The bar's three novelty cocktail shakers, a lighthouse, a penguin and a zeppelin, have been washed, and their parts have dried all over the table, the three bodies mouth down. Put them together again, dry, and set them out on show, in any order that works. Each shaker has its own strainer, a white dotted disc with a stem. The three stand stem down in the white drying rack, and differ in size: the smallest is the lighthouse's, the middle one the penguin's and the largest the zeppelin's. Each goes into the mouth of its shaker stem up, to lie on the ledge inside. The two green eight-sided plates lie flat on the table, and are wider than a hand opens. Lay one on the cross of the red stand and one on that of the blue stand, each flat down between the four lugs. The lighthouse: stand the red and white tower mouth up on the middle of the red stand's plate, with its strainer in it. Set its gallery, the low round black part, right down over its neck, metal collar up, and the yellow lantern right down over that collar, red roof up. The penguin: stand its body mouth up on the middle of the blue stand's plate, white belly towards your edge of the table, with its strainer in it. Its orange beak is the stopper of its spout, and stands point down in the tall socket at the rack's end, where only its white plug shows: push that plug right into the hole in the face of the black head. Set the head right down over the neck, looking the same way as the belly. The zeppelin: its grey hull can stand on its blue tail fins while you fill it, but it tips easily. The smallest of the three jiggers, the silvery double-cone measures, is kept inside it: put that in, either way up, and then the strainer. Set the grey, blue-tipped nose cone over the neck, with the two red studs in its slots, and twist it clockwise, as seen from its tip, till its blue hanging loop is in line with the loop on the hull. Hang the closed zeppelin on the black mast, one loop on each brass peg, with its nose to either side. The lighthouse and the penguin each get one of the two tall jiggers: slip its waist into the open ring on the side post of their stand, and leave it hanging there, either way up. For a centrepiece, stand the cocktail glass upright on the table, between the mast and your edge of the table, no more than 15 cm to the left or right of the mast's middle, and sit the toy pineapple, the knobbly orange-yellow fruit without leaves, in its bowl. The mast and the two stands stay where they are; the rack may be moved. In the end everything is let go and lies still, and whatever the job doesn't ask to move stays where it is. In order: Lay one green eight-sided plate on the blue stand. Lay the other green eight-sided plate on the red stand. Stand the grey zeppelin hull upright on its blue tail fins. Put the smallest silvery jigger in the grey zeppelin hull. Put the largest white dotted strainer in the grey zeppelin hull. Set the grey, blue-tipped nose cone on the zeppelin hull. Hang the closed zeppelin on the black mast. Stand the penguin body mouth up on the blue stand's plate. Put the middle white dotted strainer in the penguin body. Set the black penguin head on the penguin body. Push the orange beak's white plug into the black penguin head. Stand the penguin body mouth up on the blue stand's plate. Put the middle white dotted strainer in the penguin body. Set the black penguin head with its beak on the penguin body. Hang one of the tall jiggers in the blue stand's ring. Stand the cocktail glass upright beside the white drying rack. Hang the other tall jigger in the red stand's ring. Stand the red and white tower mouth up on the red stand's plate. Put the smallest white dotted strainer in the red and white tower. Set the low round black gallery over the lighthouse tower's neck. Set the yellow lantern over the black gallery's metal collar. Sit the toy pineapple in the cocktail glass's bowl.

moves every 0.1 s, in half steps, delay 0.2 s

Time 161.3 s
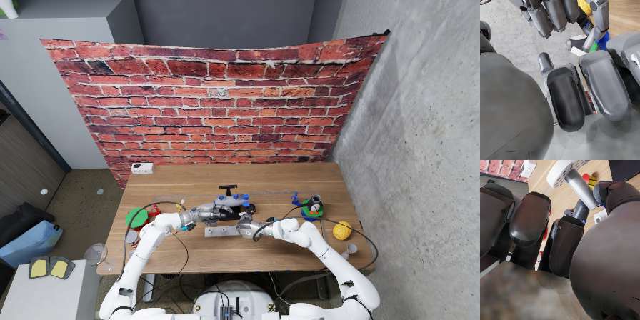C549 R506774395487547587599515507009e603741298 L483744381586481453546567558058e385758294

R588500571473550533495e499510484 L503436427474514458500
R591502565472550535495e501508484 L501436427474516458500
R595504564472550535495 L500440429472518459500
R592502558474548538495 L502444431471518461500
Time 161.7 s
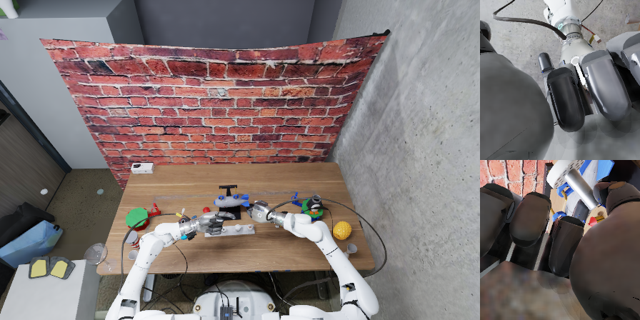C549 R522774409503563577588536467009e602745295 L484730366570447452571558539058e389765286

R591502553474546540495 L505450434471518463500
R592500549473546541495 L512462439468520465500
R593500545473544541495 L517470444468522467500
R592498539474542546495 L526484450463522470500
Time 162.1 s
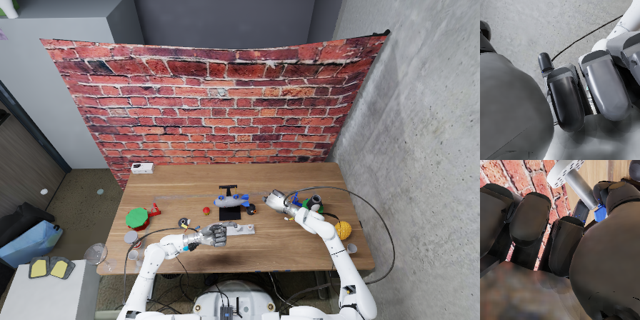C549 R540773420506579561558547434009e600748293 L485719353545421458589542517058e395770278

R592498537474542546495 L532490455463522472500
R593500533476540548495 L537500459460524474500
R590498529476538548495 L541506461460524474500
R591500523475536550495e494506501 L547518469458524477500
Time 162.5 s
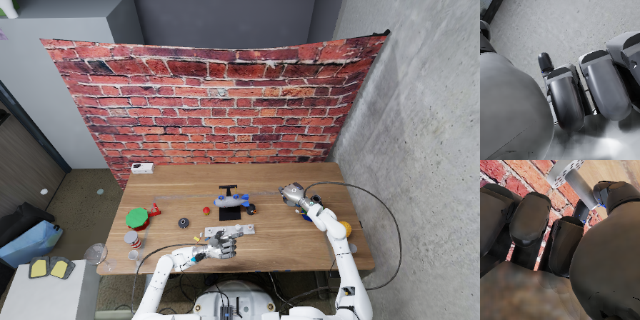C549 R558772427492589546520546414009e598751293 L491716344521405477597523494058e403775270

R587496522477534552495 L552526474457524479500
R588496518479532553495 L558534475455524483500
R585494515481530555495 L562542478454524486500
R584494511482528558495 L565552481453522488500
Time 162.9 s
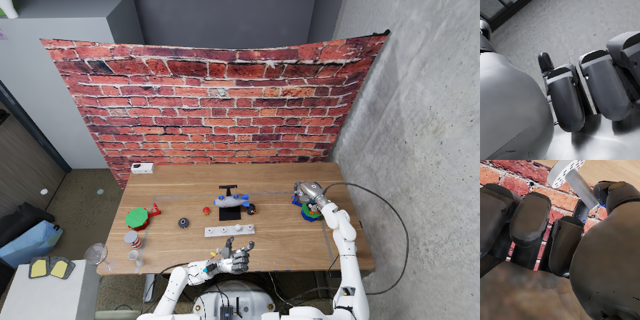C549 R575772431468588534483530406009e596753294 L500720339504400505596503474058e410777262

R580494508484526558495 L569558483453522490500
R576498505484524560495 L570572486450522496500
R573500503485522562495 L569584492449520500500
R569508500487522563495 L562598505452514506500
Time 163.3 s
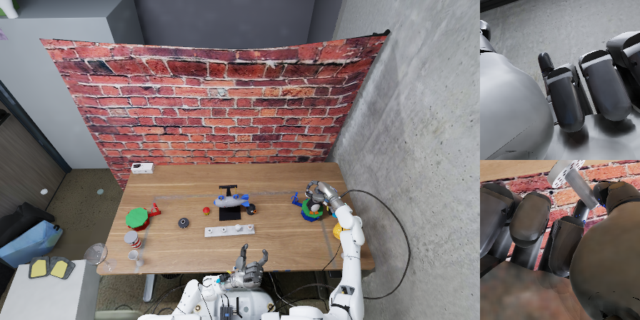C549 R590771432439572532458505409009e593755296 L514732337501407538591486461058e415778256

R566516495488520561495 L554604517453508509500
R548520494490516549495 L535602538459502512500
R533516497492512537495 L525600550462498515500
R515508499496504520495 L512594564466494516500
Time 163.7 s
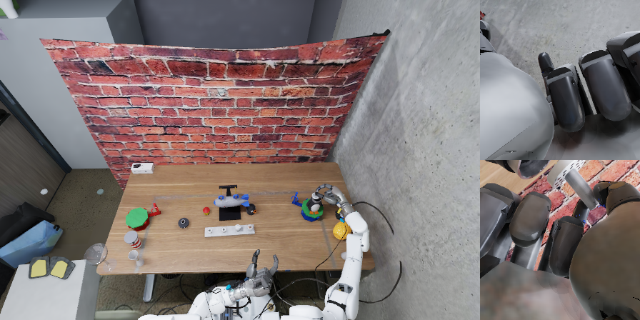C549 R602774432419545536450478416009e591757298 L524752341509425566590478462058e417778253

R506500499 L507592567467494514500
R502494500 L500590569467492514500
R500496500 L498590569467490514500
L491588572465488511500
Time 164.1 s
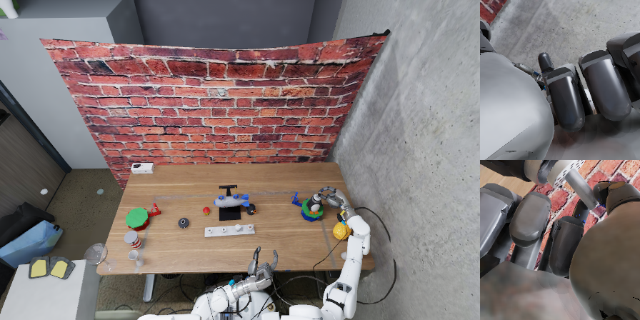C549 R604775431416539537451471418009e590757299 L526773354513446583594479472058e419778253

L484588576463488509500
L486570558472490507500
L489552543479492504500e526504503
L496526522489498502500e519502498
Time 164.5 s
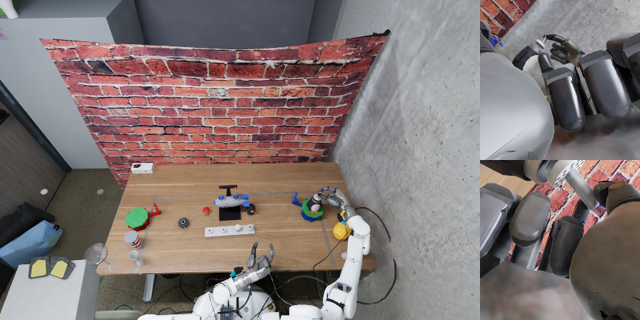C549 R604775431416539537451472418009e590757299 L524790368509468594597480484058e423779255

L496506509
L495500503
hold
hold
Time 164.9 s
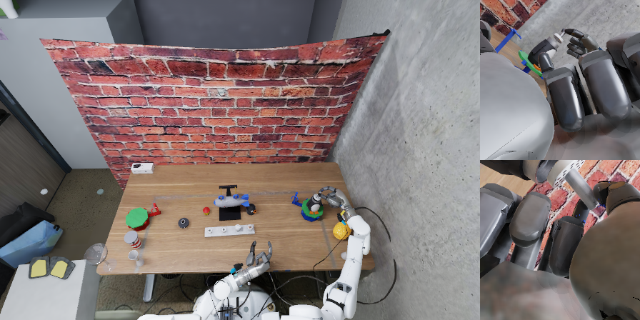C549 R604774431416539537451472418009e590757300 L524794370508473596597481486058e425779255

R500506502502500498495
R499512504504498499495
R502518502
R500518502
R502512502500500498495
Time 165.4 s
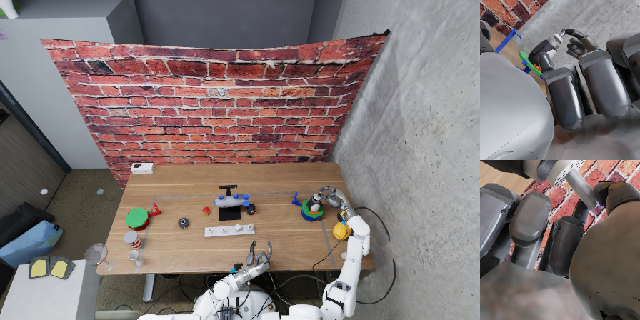C549 R604775432416538537451474417009e589757301 L523793371508473596597481486058e425779255

R503510505
R505508505501500496495
R505506503
R500506500504500491495
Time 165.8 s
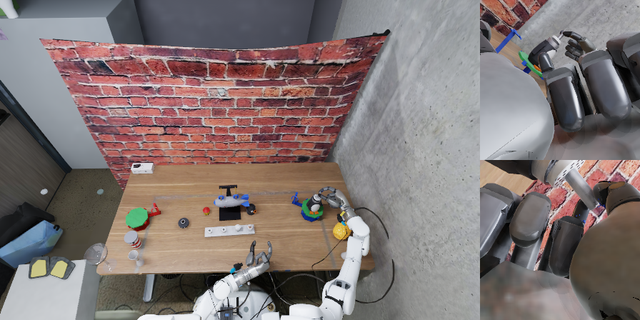C549 R605777432416539538451476416009e589756302 L523793371508473596597481486058e425779255

R496508497508500483495
R491512494510500482495
R489514494510498482495
R489516494505498487495
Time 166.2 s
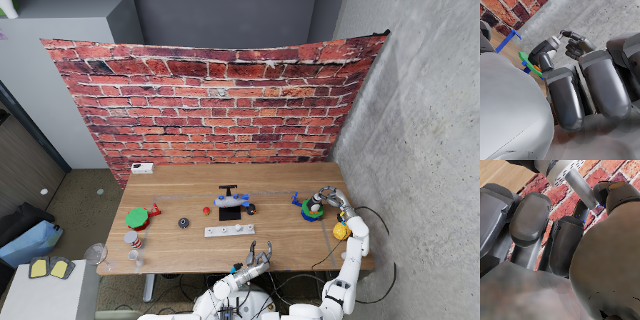C549 R605777432420544541449485415009e589756302 L523793371508473596597481486058e425779255

R493516494502500492495
R493518494502500492495
R493518494502500492495
R495518495
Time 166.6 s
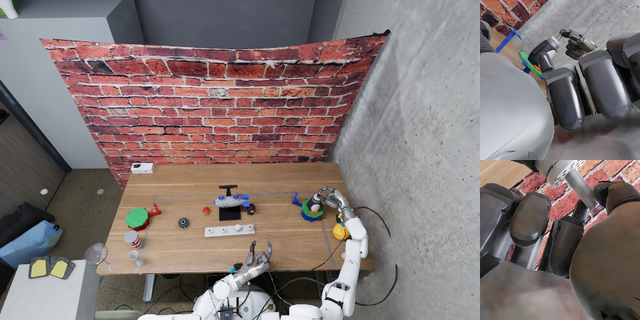C549 R604777432424548543448493415009e589757301 L523793371508473596597481486058e425779255

R495518497
R496516497
R496516497
R496516497
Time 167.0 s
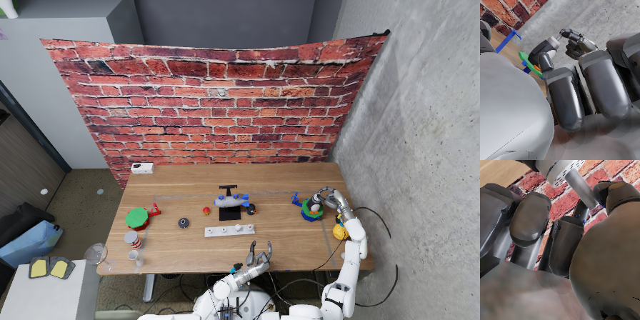C549 R603777431425549544448496415009e589758300 L523793371508473596597481486058e425779255

R496516497
R496516497
R496514497
R496514497
R496514497
R498514498
R498514498
R498514498
R498514498
R498512498
R498512498
R498502498
R498492498
R500484498500500500495
R504474501
R507466506506502501495
R507472504506502501495
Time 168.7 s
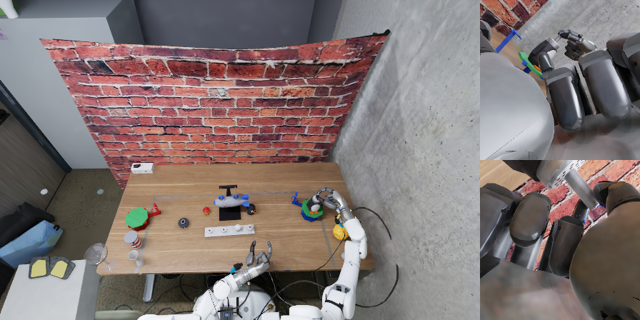C549 R602778431424551542448493415009e589758299 L523793371508473596597481486058e425779255

R507478504
R507480504
R507478504
R507478504
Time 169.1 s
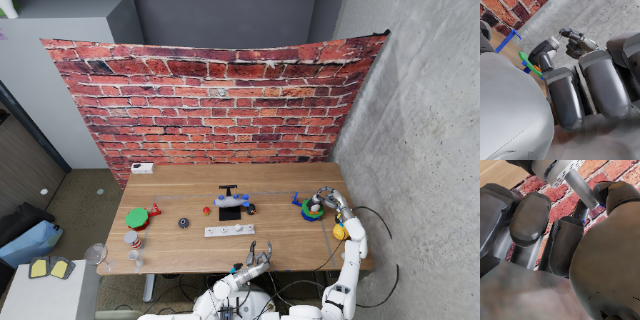C549 R602777431425550542448494415009e589758298 L523793371508473596597481486058e425779255

R505484503
R504490503
R502494500
hold
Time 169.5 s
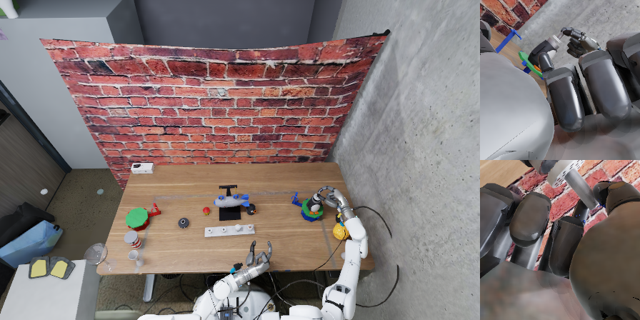C549 R603775431424549543448495415009e589758298 L523793371508473596597481486058e425779255

hold
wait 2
R504504503494498511495
R507506504487498524495
R511508506484500529495
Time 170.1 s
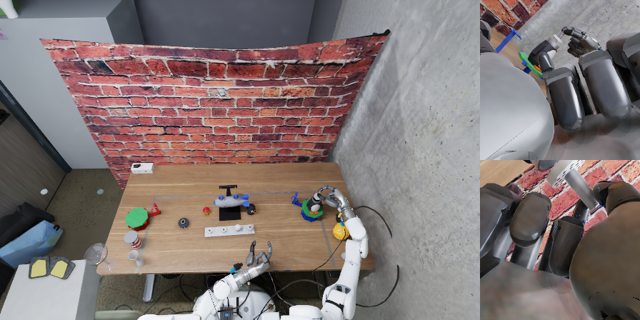C549 R603775431423548542449492415009e589758299 L523793371508473596597481486058e425779255

R509506506484500529495
R505508505490500518495
R501508504497500505495
R501506504
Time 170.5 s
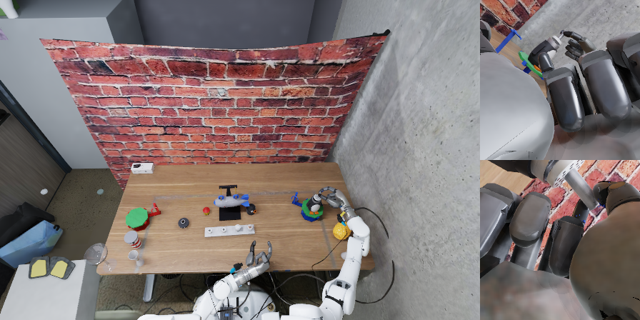C549 R605776432415537538452475416009e589756303 L523793371508473596597481486058e425779255

R501506504500498498495
R501506504
R503504505501500496495
R498506502506500489495
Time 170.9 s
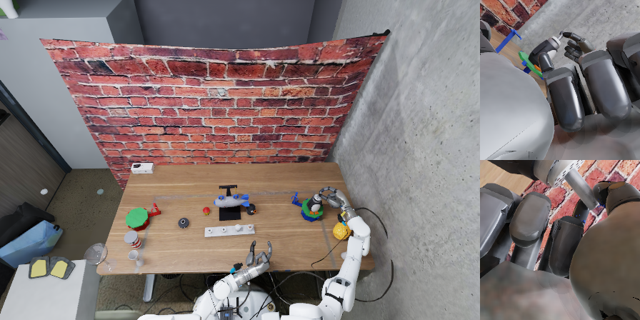C549 R606777432415537538452475416009e589755305 L523793371508473596597481486058e425779255

R494508499509500484495
R491512496509500484495
R487516493508498483495
R487514493505498487495
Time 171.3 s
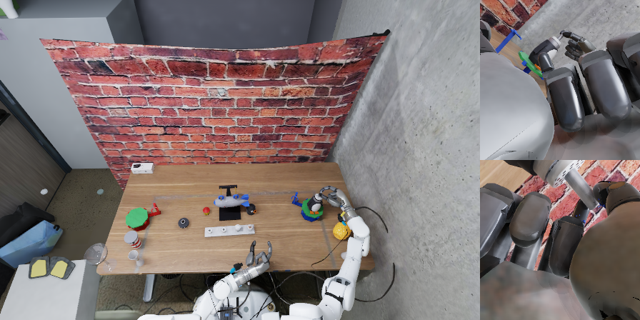C549 R606777433419542541449486415009e589755305 L523793371508473596597481486058e425779255

R491512496504500491495
R491512496504500493495
R489512496501498494495
R491510496
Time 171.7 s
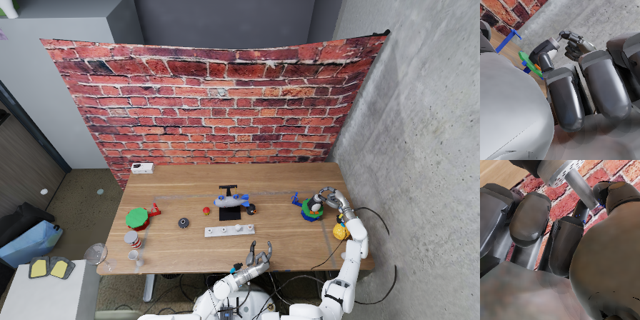C549 R605779432423547543449493415009e589756303 L523793371508473596597481486058e425779255

R494506499
R496504501
R496504501
R496504501
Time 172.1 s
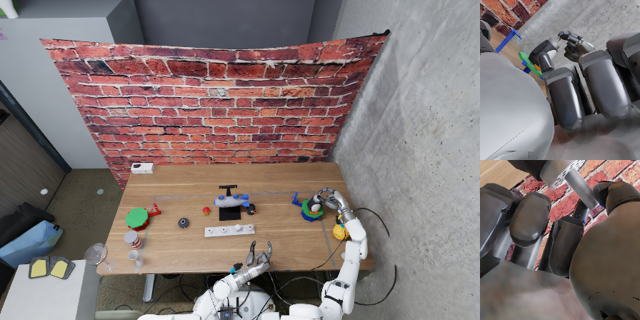C549 R604780431423548542449494414009e589756303 L523793371508473596597481486058e425779255

R498504500
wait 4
R498502500502502500495
R498504500
R498504498502500498530
R504502499502502498530
R504500501500502500517
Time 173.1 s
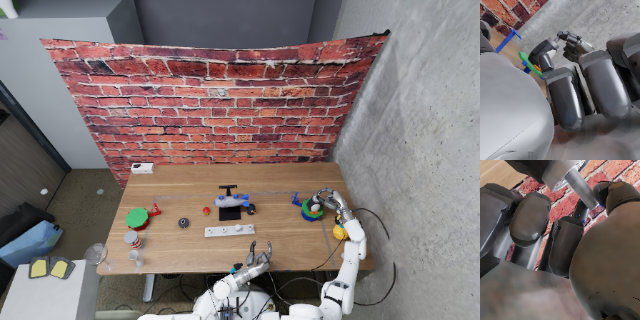C549 R603780431423548543449495414014e588757302 L523793371508473596597481486058e425779255

hold
hold
hold
hold
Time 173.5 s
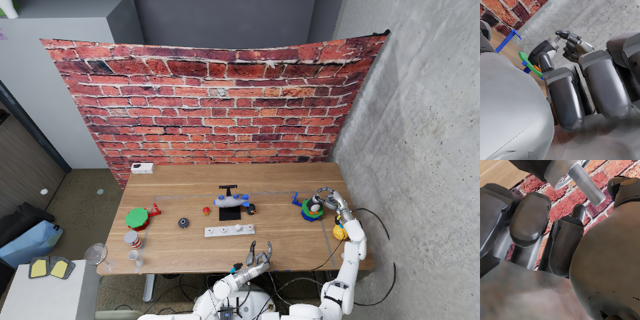C549 R603780431424548543449495414032e588757302 L523793371508473596597481486058e425779255

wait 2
R509494496
R518490489
R532480482
R541474478
R535470479500498498500
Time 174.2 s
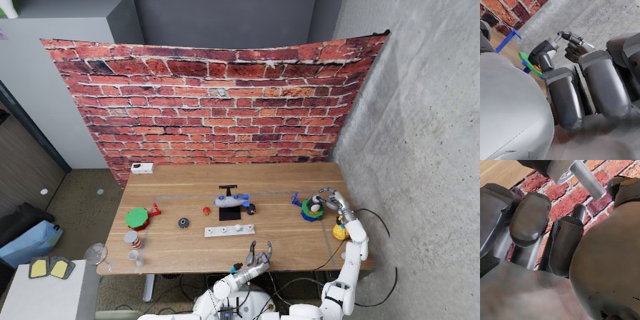C549 R606778429423548543449495414032e590756301 L523793371508473596597481486058e425779255

R526470481501496494500
R486474489499488484508
R452474496499480475508
R424482503498474469509
